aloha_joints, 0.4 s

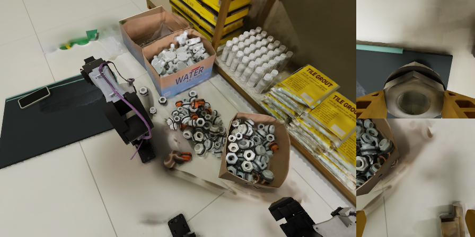R joints -12 77 98 -84 -6 -12, 271 -273 316, 47 0 -88, 1 -100 1, 93. L joints 99 65 55 -72 4 102, -18 422 145, 5 15 -99, -6 -99 -15, 43. Camera 33 -87 784, 22 41 -89, 89 -46 1
[1.727, 1.139, 0.964, -1.262, 0.077, 1.786, 0.46, -0.218, 1.336, 1.713, -1.466, -0.098, -0.209, 1.00]

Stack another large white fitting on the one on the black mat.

[1.851, 1.283, 1.057, -1.293, 0.010, 1.789, 0.41, -0.218, 1.336, 1.713, -1.466, -0.098, -0.209, 1.00]
